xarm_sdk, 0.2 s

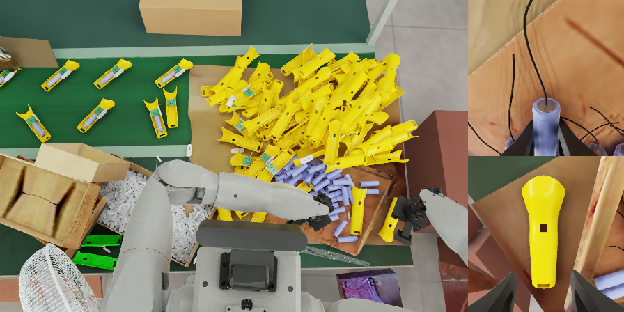R 353 -511 91, 0 0 -100, 41 91 0, 45. L 355 -236 12, 7 -9 -99, 84 54 1, 18. Camera 30 24 1391, 36 2 -93, 6 -100 0
right.set_servo_cartesian([353.5, -510.9, 90.5, 180.0, 0.2, 156.0])
right.set_gripper_position(423)
left.set_servo_cartesian([354.7, -235.7, 12.3, 179.4, 6.4, 122.6])
left.set_gripper_position(167)

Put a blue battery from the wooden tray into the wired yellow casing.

right.set_servo_cartesian([353.6, -510.8, 90.5, 180.0, 0.2, 156.0])
right.set_gripper_position(436)
left.set_servo_cartesian([355.2, -235.8, 14.6, 179.4, 6.4, 122.6])
left.set_gripper_position(89)
